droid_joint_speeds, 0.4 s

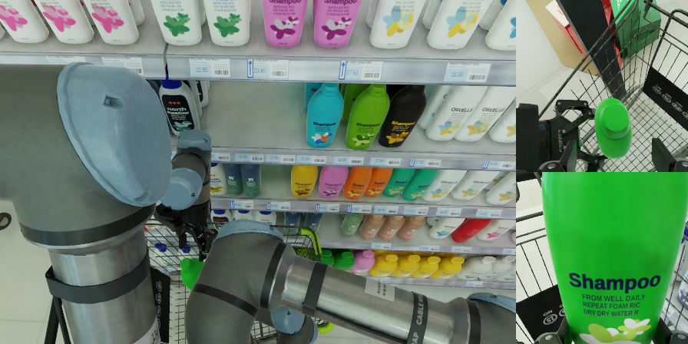R joints -17 -185 -105 76 86 4, 317 190 -305, 32 77 -55, 92 -40 -2, 69. L joints -89 -125 -120 -54 96 -146, 359 204 -129, -50 9 -86, 51 83 -21, 68. Camera 72 1 749, 52 5 -85, 5 -100 -2

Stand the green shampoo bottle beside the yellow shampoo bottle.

[0.02, -0.05, 0.03, 0.00, -0.03, -0.01, 0.66, 0.00, 0.00, 0.00, 0.00, 0.00, 0.00, 0.22]
